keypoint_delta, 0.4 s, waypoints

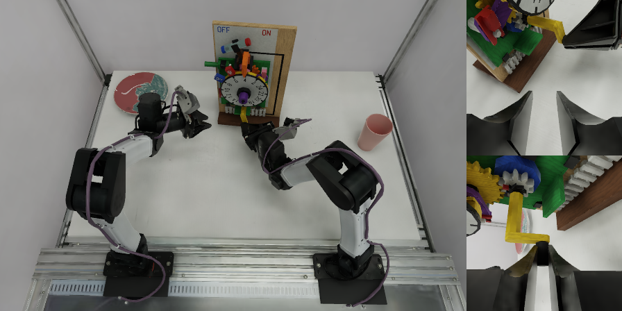R 35 846 593, -20 19 96, 42 90 -9, 14. L -98 806 587, 88 22 42, 40 13 -91, 30. Camera 962, -1 87 50, 100 1 0

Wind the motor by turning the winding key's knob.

R515467506517488503503463508 L500500500502501496498500504
